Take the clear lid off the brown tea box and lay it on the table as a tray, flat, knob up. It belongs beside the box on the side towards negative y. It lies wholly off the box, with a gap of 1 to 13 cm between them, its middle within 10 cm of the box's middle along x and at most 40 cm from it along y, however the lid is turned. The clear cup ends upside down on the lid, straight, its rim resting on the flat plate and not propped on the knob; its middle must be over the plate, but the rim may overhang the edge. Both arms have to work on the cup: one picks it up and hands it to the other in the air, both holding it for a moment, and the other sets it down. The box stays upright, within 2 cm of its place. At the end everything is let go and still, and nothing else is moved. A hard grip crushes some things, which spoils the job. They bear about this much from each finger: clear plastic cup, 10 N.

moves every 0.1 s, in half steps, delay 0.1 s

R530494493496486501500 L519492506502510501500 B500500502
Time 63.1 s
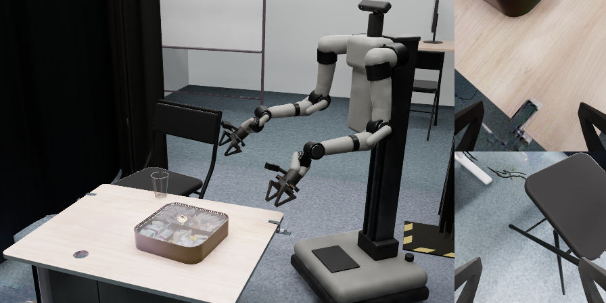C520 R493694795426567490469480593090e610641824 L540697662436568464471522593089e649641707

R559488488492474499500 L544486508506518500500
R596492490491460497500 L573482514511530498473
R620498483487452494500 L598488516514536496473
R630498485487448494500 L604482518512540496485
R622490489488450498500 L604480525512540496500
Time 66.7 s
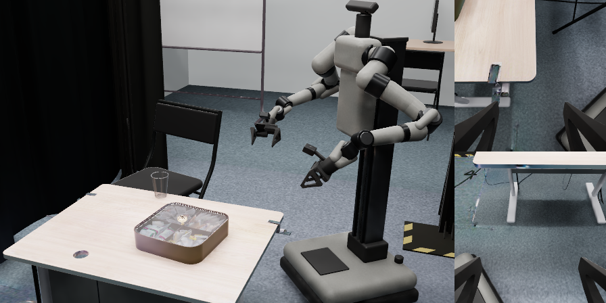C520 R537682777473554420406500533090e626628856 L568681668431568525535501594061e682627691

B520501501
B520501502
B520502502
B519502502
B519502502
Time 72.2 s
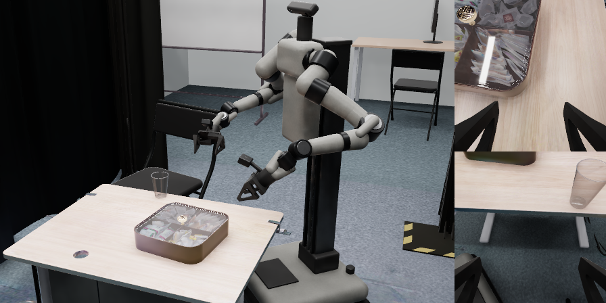C520 R475682748476554419404500529090e560628831 L511681641430568522531501595061e623627669

B519502501
B519502502
B519502502
B519501502
B519501501
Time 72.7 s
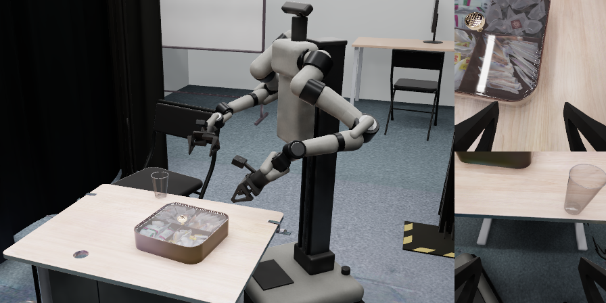C520 R469682745476554419404500528090e554628828 L506681638430568522531501595061e618627666

B519501501
B519501501
B519501502
B519501502
B520502502
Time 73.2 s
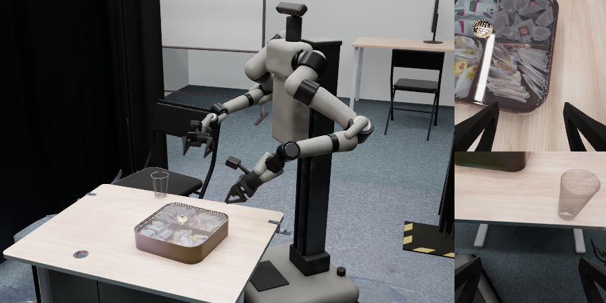C520 R464682742477554419404500528090e548628826 L500681636430568521530501595061e612627664

B520502502
B520502501
B519501501
B519501501
B519501502
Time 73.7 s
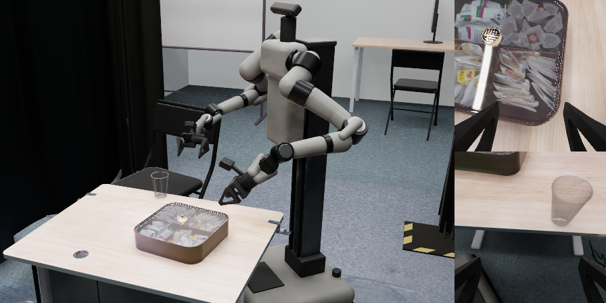C520 R458682740477554419404500528090e542628824 L495681633430568521530501595061e607627662

B519501502
B519501502
B519501502
B519502501
B519502501
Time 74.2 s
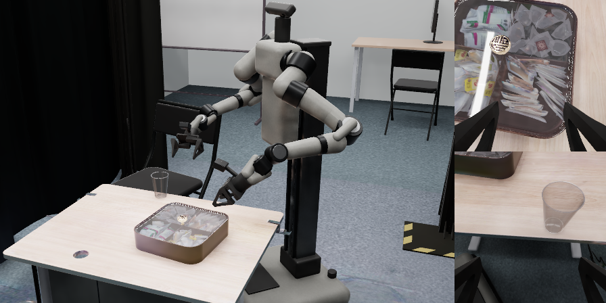C520 R452682737477554419404500527090e536628821 L490681630430568521529501596061e602627660

B520502501
B520501502
B520501502
B519501502
B519501502
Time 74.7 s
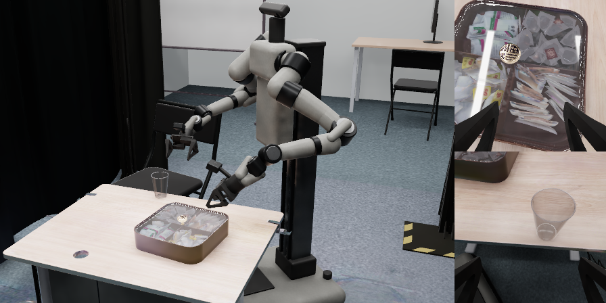C520 R447682734478554419404500527090e530628819 L485681628430568521529501596061e597627658

B519501501
B514501501
B509501501
B505501500
hold
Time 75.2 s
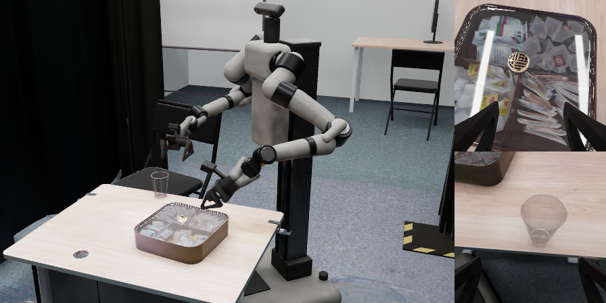C520 R443682732478554419404500526090e526628817 L481681626430568520529501596061e593628656

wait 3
R499514502e500514500 L498514499e500514500
R500530500e500528500 L500528500e500528500
R500526500e499528502 L501526498e501528498
R499518497e499526502 L502520496e503524497
R499510497e499518502 L501514498e503516497
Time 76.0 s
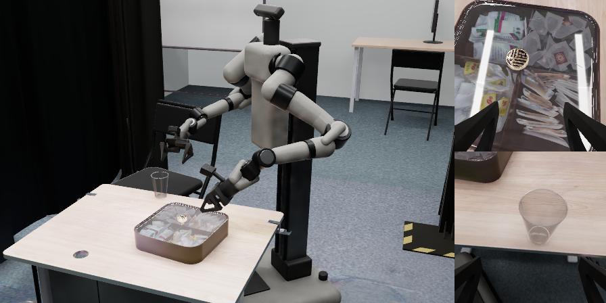C520 R443685732478554419404500526090e526630817 L481684626430569521529501596061e593630656

R498508499e498516504 L501510498e503516497
R498506499e498516504 L501510498e503516497
R500510500e499514502 L500510500e501516498
R504514502e502510501 L502514501e500510500
R502510501e502508501 L502512501e500510500
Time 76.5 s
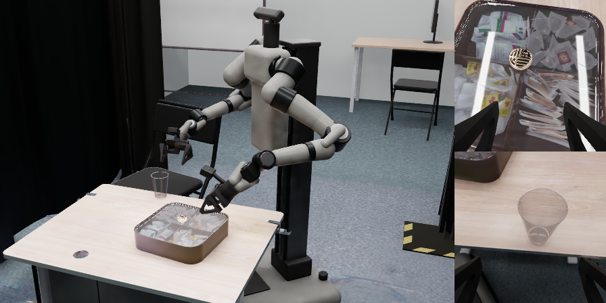C520 R442686732478553418404500526090e526632817 L481685625429568520529501596061e593632656

R502508501e500510500 L502510501e500510500
R502510501e501512503 L503512499e501510498
R502512501e501514503 L503512499e501512498
R502512501e501514503 L502512496e503514499
R500510500e498516504 L501510498e503514497
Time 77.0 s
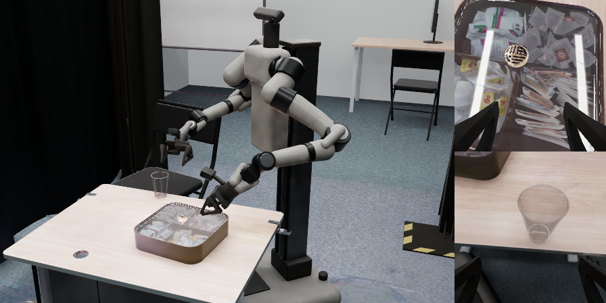C520 R442688732477554419404500527090e526633817 L481686626430568521529501596061e593632656

R499508497e498516504 L501510498e503516497
R501510498e499516502 L501512498e501516498
R502512501e500510500 L503514499e500510500
R502508501e500508500 L502510501e500508500
R500504500e500506500 L501508498e501506498
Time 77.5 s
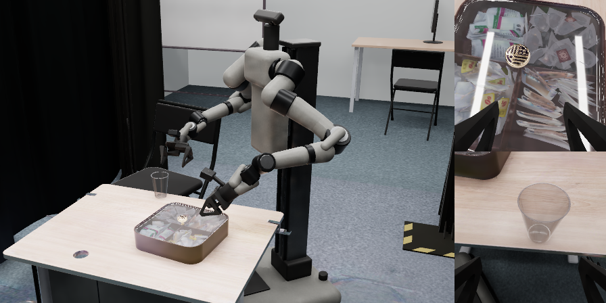C520 R442688732478553418403500526089e526634817 L481687626429568521529501596061e593634656

Re499506502 L502506496e501506498
Re501506503 L503508497e503506499
R502504501e501506503 L503506497e503506499
L502506496
L501504498
L501504498
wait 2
R488502486 L485506500500500500493
R479502472 L470508500502500501493
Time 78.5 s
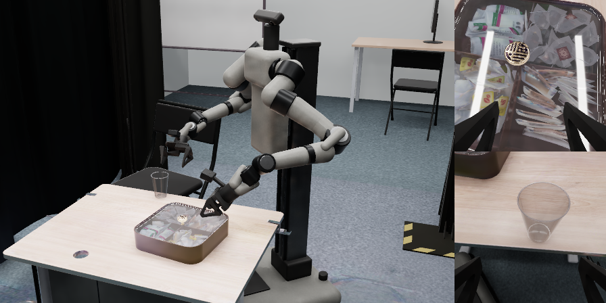C520 R443689731478554419403501526089e524635815 L481689627430568522529500596059e591634655

R464500452501502503500 L448506495
R450500444500506504500 L434504487
R453506441 L434510491
R457514447 L439510489
R469518456 L450514494
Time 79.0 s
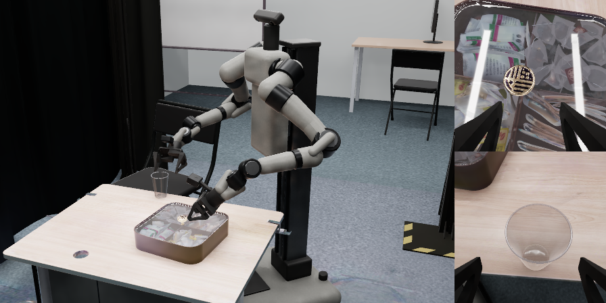C520 R435692718477554419404501527089e516640809 L468693627431568523530499595054e581636650

R477518462 L460512498
R481514472 L470510498
R485512478 L477508499
R489504489 L485502496
R493500495 L491496496
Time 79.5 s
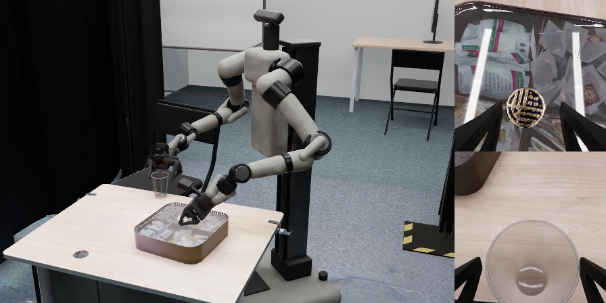C520 R432696711477554419404501528089e511643803 L462697628431569522530499595054e575637649

R496498498 L493496495
R496498498 L493496495
R496498498 L493496495
R496498498 L494498498
R496498498
hold
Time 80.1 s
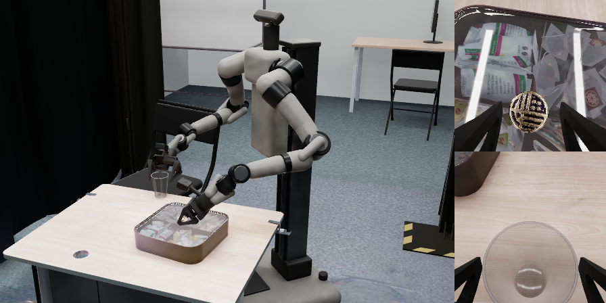C520 R432696711476554419404500528089e511643803 L462696627430568522529500596054e575637649

hold
hold
hold
R502504496503500499473 L498502499500500500471
R501506494501500498473 L496500500500500500471
R500506496500500500486 L497500501500500500483
